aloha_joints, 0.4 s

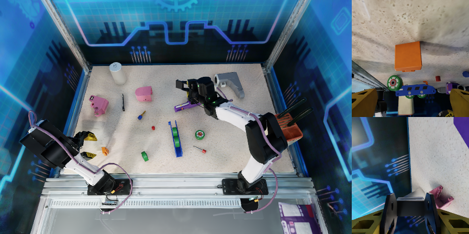R joints 29 98 62 9 1 105, 444 -60 178, 79 42 -45, -50 2 -86, 40. L joints 53 100 58 -79 30 -35, 172 391 75, 12 -67 -73, 99 12 5, 71. Camera -164 -8 951, 49 1 -87, 0 -100 -2
[0.918, 1.753, 1.005, -1.385, 0.524, -0.606, 0.76, 0.509, 1.705, 1.077, 0.163, 0.022, 1.840, 0.43]

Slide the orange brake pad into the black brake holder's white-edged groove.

[0.917, 1.763, 1.011, -1.445, 0.524, -0.606, 0.76, 0.509, 1.705, 1.077, 0.163, 0.022, 1.840, 0.29]
